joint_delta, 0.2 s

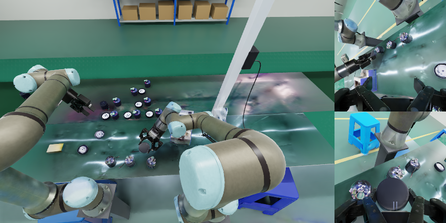R joints 105 -87 127 -113 -52 37, 260 77 119, -39 54 -74, 52 80 31, 66. L joints 105 -88 100 -75 -127 38, 383 376 276, -22 -67 -71, 14 70 -70, 87. Camera -120 -63 926, 63 2 -77, 4 -100 1

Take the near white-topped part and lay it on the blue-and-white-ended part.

R477472532588477586482
